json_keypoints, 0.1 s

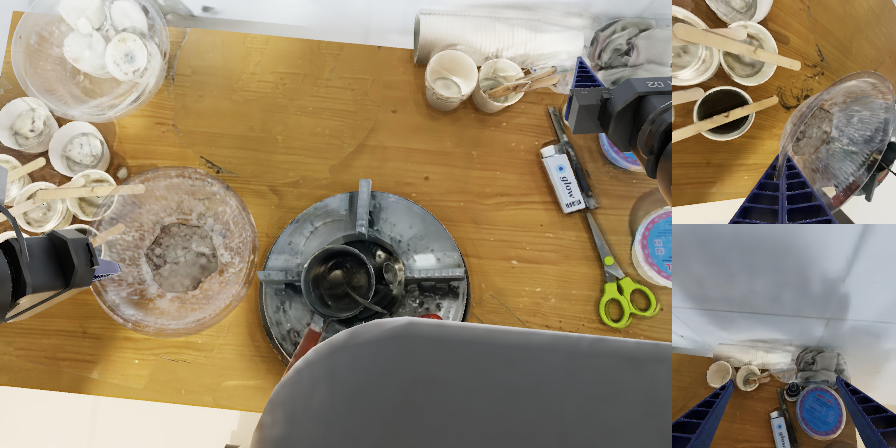R 432 -213 210, 78 13 -61, 15 -99 -2, 103. L 219 264 89, 29 -41 -87, 37 -79 49, 2. Camera 137 31 868, 19 2 -98, 9 -100 0
{"right": {"points": [338.3, -228.6, 283.2, 423.0, -151.6, 211.7, 441.6, -273.6, 208.9]}, "left": {"points": [184.7, 313.4, 192.6, 223.1, 255.5, 94.1, 214.8, 273.2, 83.0]}}

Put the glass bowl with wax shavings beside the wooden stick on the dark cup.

{"left": {"points": [152.5, 319.3, 189.8, 190.3, 262.4, 90.7, 182.8, 278.1, 80.8]}}
